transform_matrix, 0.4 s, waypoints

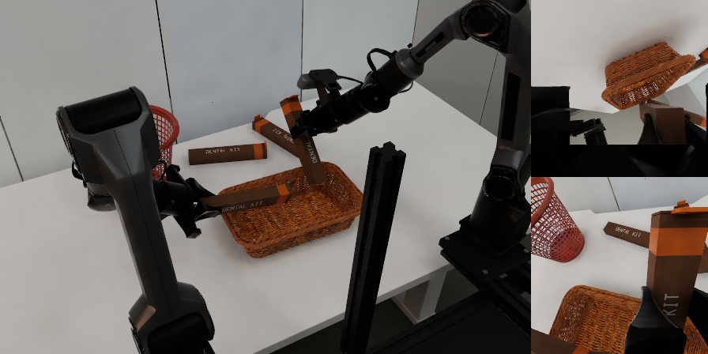R 373 -129 161, 63 33 -71, 17 -94 -28, 35. L 282 131 136, 10 -79 -60, 93 -13 33, 24. Camera -431 415 829, 67 -38 -63, -49 -87 0
right matrix: 0.760 0.173 0.626 0.373 -0.054 -0.944 0.327 -0.129 0.647 -0.282 -0.708 0.161; gripper: 0.035
left matrix: 0.345 0.933 0.099 0.282 0.593 -0.135 -0.794 0.131 -0.728 0.333 -0.600 0.136; gripper: 0.024

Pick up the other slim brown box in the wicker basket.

right matrix: 0.746 0.096 0.658 0.377 -0.194 -0.915 0.354 -0.130 0.637 -0.392 -0.664 0.169; gripper: 0.030
left matrix: 0.367 0.923 0.115 0.275 0.663 -0.173 -0.729 0.122 -0.653 0.343 -0.675 0.129; gripper: 0.020
